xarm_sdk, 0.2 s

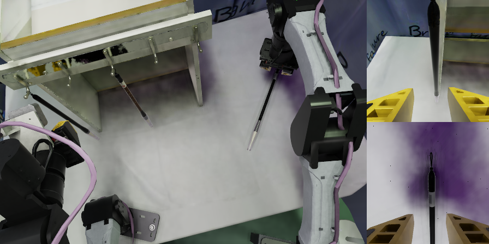R 486 -117 55, 8 -9 -99, -20 -98 7, 31. L 153 333 259, 72 51 -48, 56 -83 -4, 32. Camera 60 -6 719, 31 17 -93, 20 -97 -11
right.set_servo_cartesian([485.6, -117.0, 54.9, 175.9, -5.6, -11.4])
right.set_gripper_position(283)
left.set_servo_cartesian([152.9, 332.6, 259.4, -174.7, -61.2, 29.2])
left.set_gripper_position(288)

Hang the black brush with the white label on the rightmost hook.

right.set_servo_cartesian([485.3, -116.8, 52.8, 176.1, -5.7, -11.5])
right.set_gripper_position(289)
left.set_servo_cartesian([152.8, 332.6, 259.1, -174.7, -61.1, 29.3])
left.set_gripper_position(285)
